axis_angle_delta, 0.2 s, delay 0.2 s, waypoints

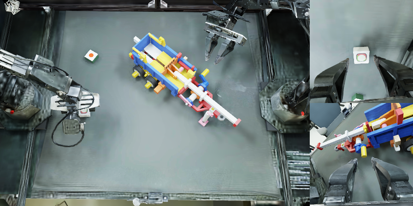R 130 -187 121, -78 43 -46, 61 68 -40, 29. L -27 255 40, 0 1 -100, -8 100 1, 52. Camera -362 5 993, 35 0 -93, 1 -100 0

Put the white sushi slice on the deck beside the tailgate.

right position: 0.1 0.0 0.0; rotation: 0.83 0.54 0.16 0.3; gripper: 3.0
left position: 0.2 0.0 -1.2; rotation: 0.09 -1.00 0.03 0.2; gripper: 5.3
